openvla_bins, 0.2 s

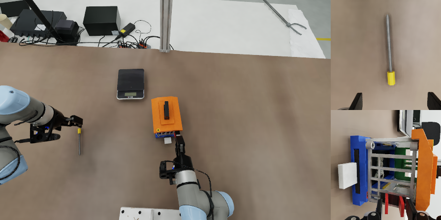R 54 117 650, -10 -70 70, -2 -71 -71, 36. L -434 80 658, -4 36 93, -99 14 -10, 88. Camera 725, 3 -40 -92

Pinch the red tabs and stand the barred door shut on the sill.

130 140 116 128 128 128 105 128 128 128 128 128 128 255
